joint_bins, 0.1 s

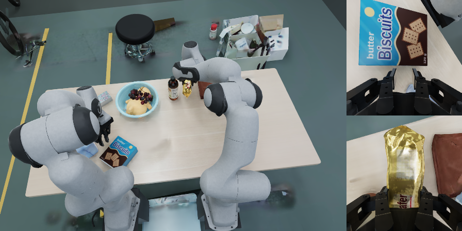R joints -6 45 19 -89 -18 130 -15, 691 -136 74, -1 0 -100, -18 -98 0, 43. L joints 26 2 -9 -149 5 124 90, 303 353 99, -45 -6 -89, -76 55 34, 28. Camera -154 -32 1176, 49 0 -87, -4 -100 -2

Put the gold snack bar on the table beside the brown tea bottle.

129 131 127 128 127 130 128 11 128 128 128 128 128 128 128 85
